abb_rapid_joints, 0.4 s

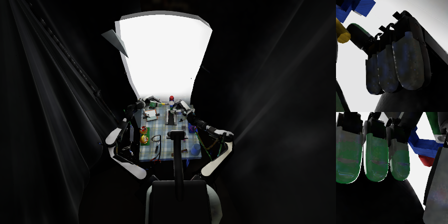R joints -26 -77 82 32 30 -29, 560 1 179, 5 99 16, -100 5 0, 18, tips 50 99 67, 59 64 77, 27 85 -5, 45 78 -12, 57 80 -32. L joints 6 -68 94 -36 25 17, 564 86 249, 8 -97 23, 87 -5 -49, 12, tips 38 -92 71, 40 -58 76, 18 -76 6, 34 -76 -8, 49 -75 -21. Camera -171 38 1256, 55 -1 -84, -1 -100 0
T_ROB_R: MoveAbsJ [-25.8,-77.0,81.7,31.8,29.9,-28.9], vmax, fine, tool0;
T_ROB_R: g_MoveTo 17.5;
T_ROB_R: Set_thumb [49.7,99.2,67.3];
T_ROB_R: Set_index [58.5,63.7,76.9];
T_ROB_R: Set_middle [27.1,84.9,-4.5];
T_ROB_R: Set_ring [45.0,78.1,-12.1];
T_ROB_R: Set_little [56.5,80.5,-31.7];
T_ROB_L: MoveAbsJ [5.6,-68.5,93.8,-36.4,25.0,16.6], vmax, fine, tool0;
T_ROB_L: g_MoveTo 12.2;
T_ROB_L: Set_thumb [37.6,-92.3,70.9];
T_ROB_L: Set_index [39.7,-57.6,75.9];
T_ROB_L: Set_middle [18.4,-76.0,5.5];
T_ROB_L: Set_ring [33.6,-75.5,-7.9];
T_ROB_L: Set_little [48.5,-75.3,-21.1];

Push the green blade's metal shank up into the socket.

T_ROB_R: MoveAbsJ [-25.9,-77.0,81.4,32.8,30.7,-29.2], vmax, fine, tool0;
T_ROB_R: g_MoveTo 0.0;
T_ROB_L: MoveAbsJ [5.6,-69.4,94.9,-38.3,25.9,17.6], vmax, fine, tool0;
T_ROB_L: g_MoveTo 0.0;
T_ROB_L: Set_thumb [37.6,-92.6,71.0];
T_ROB_L: Set_index [39.7,-57.3,76.0];
